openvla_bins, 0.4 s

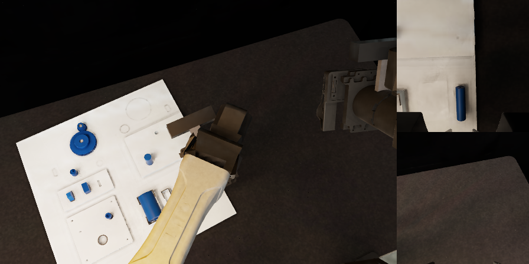R 263 -37 619, -10 -36 93, 99 -11 6, 73. L 32 116 710, -8 16 98, 91 -40 14, 26. Camera 756, 1 -37 -93

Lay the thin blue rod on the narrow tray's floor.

128 128 128 128 128 128 252 124 123 136 126 127 124 88
